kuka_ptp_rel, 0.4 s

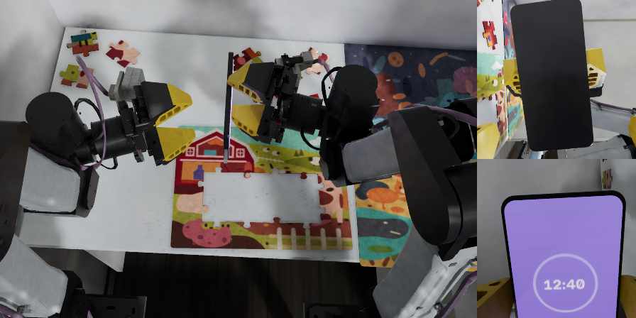R joints 13 109 34 68 -62 90, 333 1 146, 24 97 -5, -10 -3 -99, 74. L joints 0 98 17 79 70 -90, 284 74 156, 34 -94 -1, 5 0 100, 94. Camera -17 10 730, 39 -3 -92, 4 -100 5

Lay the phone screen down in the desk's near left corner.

R: PTP_REL {A1 0.06, A2 0.10, A3 0.07, A4 0.47, A5 0.00, A6 0.16}
R: GRIP(61.8)
L: PTP_REL {A1 0.12, A2 -0.13, A3 -0.02, A4 -0.39, A5 0.11, A6 0.01}
